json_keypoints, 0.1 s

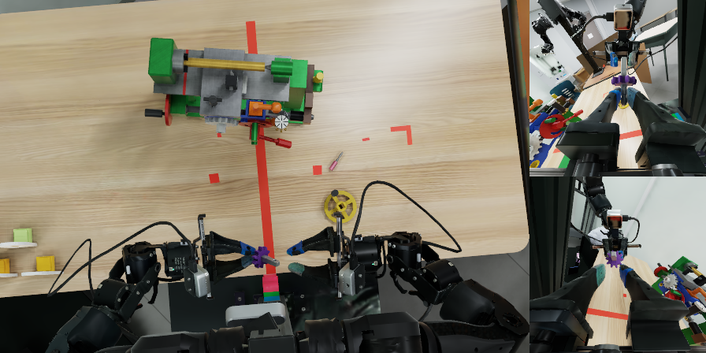R 128 -40 245, 3 100 0, 90 -3 44, 21. L 142 27 222, -2 -100 -2, -89 2 -45, 9. Camera 175 0 1470, 8 -1 -100, -9 -100 0
{"right": {"points": [124.4, -160.2, 245.0, 109.4, -39.8, 235.5, 146.4, -40.8, 253.7]}, "left": {"points": [144.0, 147.2, 224.6, 129.1, 27.5, 215.6, 155.4, 26.9, 229.0]}}

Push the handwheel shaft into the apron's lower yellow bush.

{"right": {"points": [124.9, -146.2, 244.1, 109.2, -25.7, 236.5, 146.4, -26.8, 254.7]}, "left": {"points": [144.0, 147.2, 224.6, 133.3, 27.4, 217.8, 151.1, 27.0, 226.8]}}
